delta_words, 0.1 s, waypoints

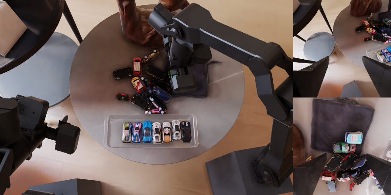R 90 676 333, 0 100 -1, 15 -1 -99, 81. L -232 563 162, 10 74 66, 96 12 -27, 70. Camera 748, 0 94 35, 100 0 0

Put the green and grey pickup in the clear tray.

R right 1 near 1 ccw 1 close 1 L left 49 up 33 tipaway 12 ccw 18 tipright 8 open 1
